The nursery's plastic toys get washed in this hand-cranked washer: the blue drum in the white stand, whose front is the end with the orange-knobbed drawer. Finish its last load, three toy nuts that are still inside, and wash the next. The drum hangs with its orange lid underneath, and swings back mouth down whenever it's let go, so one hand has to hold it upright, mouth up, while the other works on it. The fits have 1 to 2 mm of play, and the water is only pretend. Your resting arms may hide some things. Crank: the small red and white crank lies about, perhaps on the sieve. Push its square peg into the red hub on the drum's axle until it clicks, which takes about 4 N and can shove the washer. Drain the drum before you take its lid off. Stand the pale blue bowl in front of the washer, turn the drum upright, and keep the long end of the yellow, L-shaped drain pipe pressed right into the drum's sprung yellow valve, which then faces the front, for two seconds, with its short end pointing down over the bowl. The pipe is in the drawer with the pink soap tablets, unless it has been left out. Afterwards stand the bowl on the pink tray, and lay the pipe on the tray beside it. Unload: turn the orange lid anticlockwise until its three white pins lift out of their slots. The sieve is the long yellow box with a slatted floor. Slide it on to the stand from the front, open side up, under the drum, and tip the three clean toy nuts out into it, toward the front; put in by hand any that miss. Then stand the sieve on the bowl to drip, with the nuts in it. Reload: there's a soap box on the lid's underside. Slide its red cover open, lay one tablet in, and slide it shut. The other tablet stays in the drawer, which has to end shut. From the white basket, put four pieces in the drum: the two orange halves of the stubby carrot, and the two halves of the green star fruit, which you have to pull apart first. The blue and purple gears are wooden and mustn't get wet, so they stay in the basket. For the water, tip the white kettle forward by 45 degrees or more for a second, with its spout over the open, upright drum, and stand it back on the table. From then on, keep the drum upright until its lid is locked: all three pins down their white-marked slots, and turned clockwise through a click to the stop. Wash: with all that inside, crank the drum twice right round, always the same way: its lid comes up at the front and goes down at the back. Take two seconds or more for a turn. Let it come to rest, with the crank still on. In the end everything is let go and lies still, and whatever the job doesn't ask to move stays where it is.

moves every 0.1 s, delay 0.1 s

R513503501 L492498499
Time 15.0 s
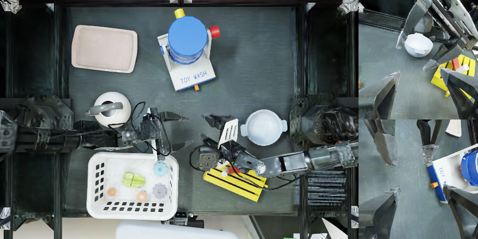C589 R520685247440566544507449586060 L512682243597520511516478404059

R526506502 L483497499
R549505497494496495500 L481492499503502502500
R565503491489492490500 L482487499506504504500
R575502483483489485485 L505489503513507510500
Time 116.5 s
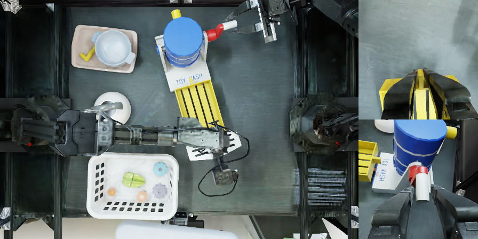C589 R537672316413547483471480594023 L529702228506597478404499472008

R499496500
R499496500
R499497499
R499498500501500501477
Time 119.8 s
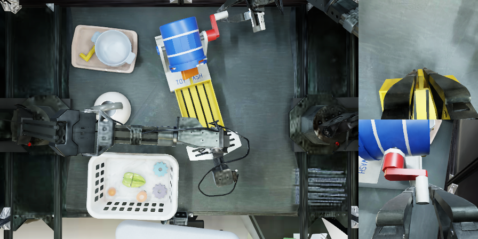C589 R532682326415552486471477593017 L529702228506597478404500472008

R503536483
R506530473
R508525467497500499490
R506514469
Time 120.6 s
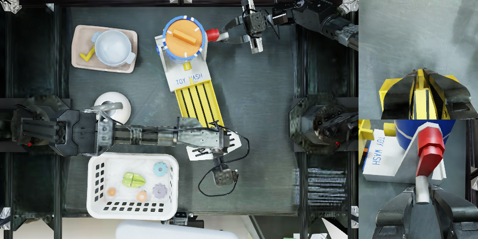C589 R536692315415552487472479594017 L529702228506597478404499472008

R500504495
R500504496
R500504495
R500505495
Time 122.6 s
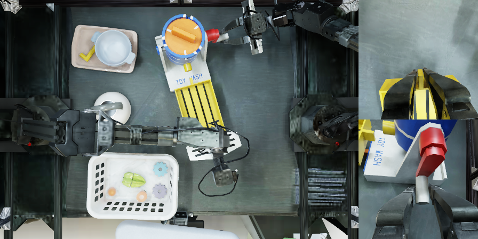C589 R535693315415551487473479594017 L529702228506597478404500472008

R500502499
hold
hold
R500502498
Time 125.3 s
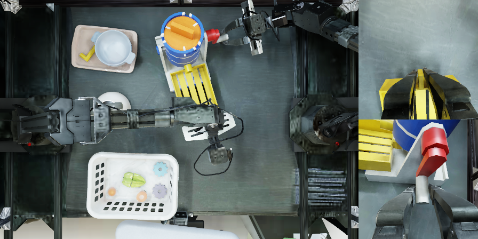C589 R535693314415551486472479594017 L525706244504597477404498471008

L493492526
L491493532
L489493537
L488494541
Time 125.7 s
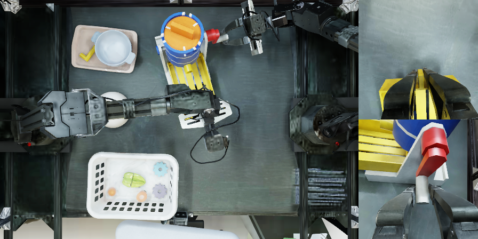C589 R535693314415551486472479594017 L522706253505597477404498472008

L487495542
L488496537
L490497530
L492498522
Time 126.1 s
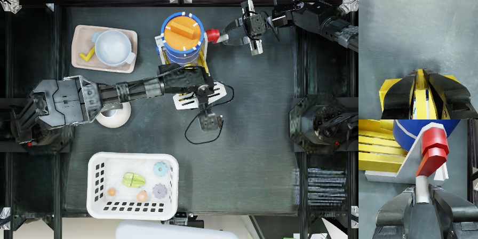C589 R535693314415551486472478594017 L519706266505597477404498471008

L493499516
L495499511
L496498508
L496499507
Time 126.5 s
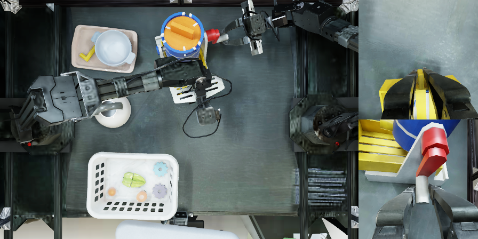C589 R535693314415551486472478594017 L518706268506597477404499471008

L496499507
L496499506
L496499506
L497498506
L499498503
hold
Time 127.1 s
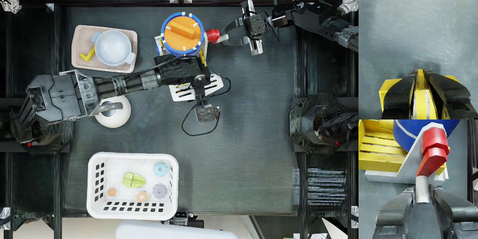C589 R535693314415551486472478594017 L517706270506597477404499471008

hold
L500498499
L500499499
hold
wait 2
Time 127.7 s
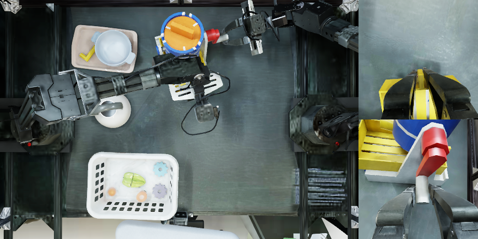C589 R535693314415551486472478594017 L517706270506597477404499471008

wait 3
L501498498
hold
hold
L501499499500500500523
L501500499500500500523
L501499500501500499517
hold
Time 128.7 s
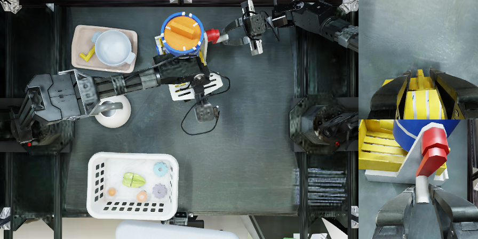C589 R535693314415551486472478594017 L517706270506597477404499471029

L501489496
L502479490
L502458487498498499500
L503441488497496497500
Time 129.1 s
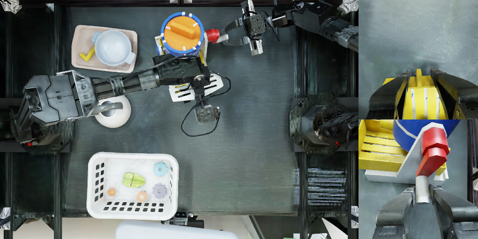C589 R535693314415551486472478594017 L517700268505597477405498470029

L496428499494492494500
L491421509491490492500
L486420521489486491500
L483421529487483490500
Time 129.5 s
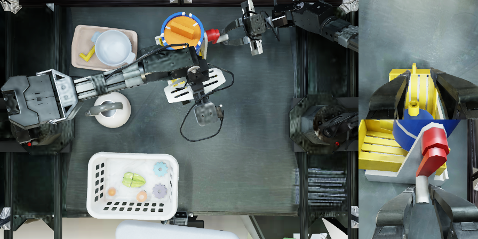C589 R535693314415551486472478594017 L514674268515594469408502460029

L481427538485481489500
L482430542483480487500
L482443555481477485500
L483453564479475484500
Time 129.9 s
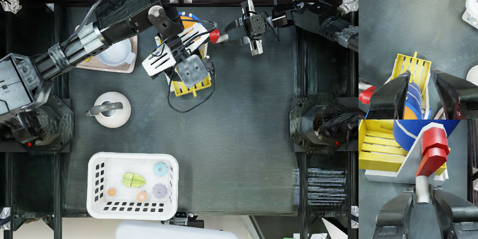C589 R535693314415551486472478594017 L507650282537583459421505438029

L480471568479474484500
L477485569478474485500
L475504557480477487500
L473517547482480488500
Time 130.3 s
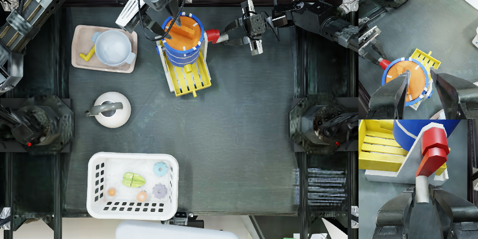C589 R535693314415551486472478594017 L498642306565563457445500416029

L483527531485484490500
L493530519488487492500
L506526505492492495500
L513520498495496497500
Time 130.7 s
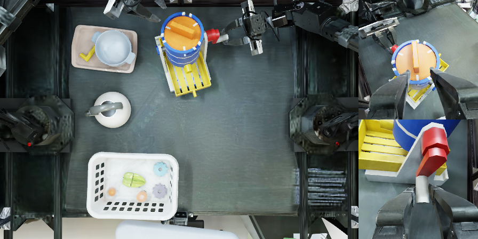C589 R535693314415551486472478594017 L494650314577551462459494409029

L511512497497498499500
L508508496
L504507499
L503507499
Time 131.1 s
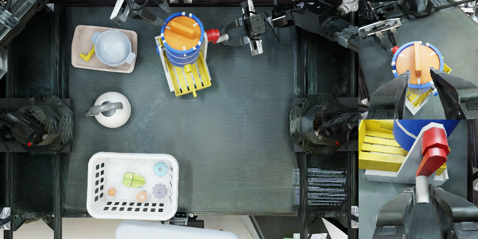C589 R535693314415551486472478594017 L496652313578549463460494408029

L502506500
L502506500
L502506500
L502506500
L502505500
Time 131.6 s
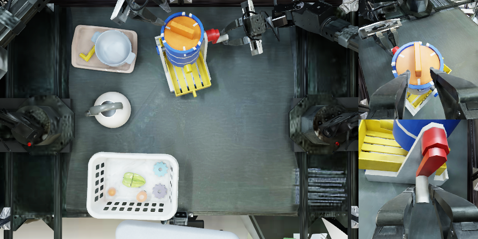C589 R535693314415551486472478594017 L496652313579549462461493408029

L501503500
L500502500
hold
hold
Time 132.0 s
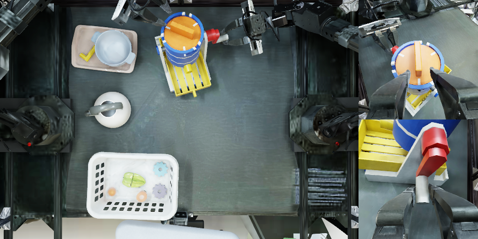C589 R535693314415551486472478594017 L496653313578549462461492408029

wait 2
L510508495
L521514489500501500500
L528519485
L529518485
L520513490501501499500
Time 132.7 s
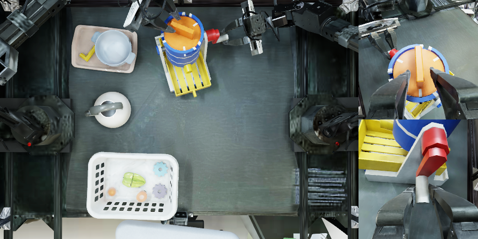C589 R535693314415551486472478594017 L505659309578549461460491409029

L511508495
L504501499
L502500501
L499499502
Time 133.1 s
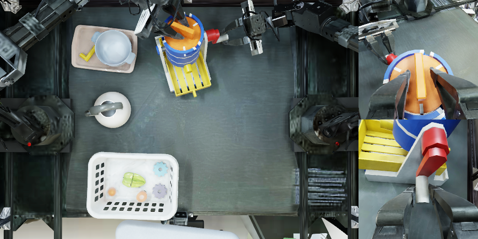C589 R535693314415551486472478594017 L508661307578549461460491409029

L499498503
L499498501
L498498502
L499498501
L499498501
L499498502500500499471
L499498501500500499471
L499498502500500500484
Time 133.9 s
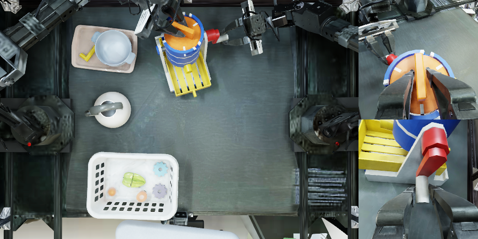C589 R535693314415551486472478594017 L508661307578548461459492409012

L499500501500500500489
L499499501500500500489
L499500501500500500489
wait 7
L500498501
hold
L500500501500497501490
L500500500500494501490
L500500501500488501490
L500499501500484501490
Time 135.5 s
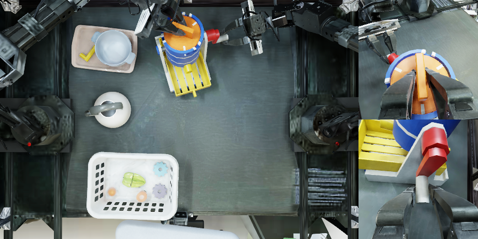C589 R535693314415551486472478593017 L508661308580548465465491407012

L500499500500483502490
L499499500500483502490
L499499499500483502490
L499500499500482502490
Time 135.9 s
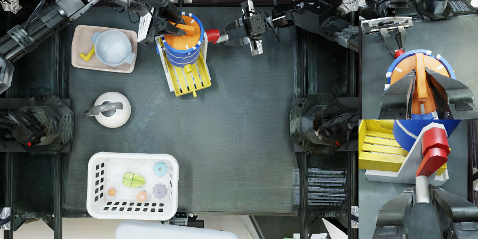C589 R535693314415551486472478593017 L508661309585550482485490402012

L500499499500482502490
L499499499501483502490
L499499499501483502490
L499499498501483502490
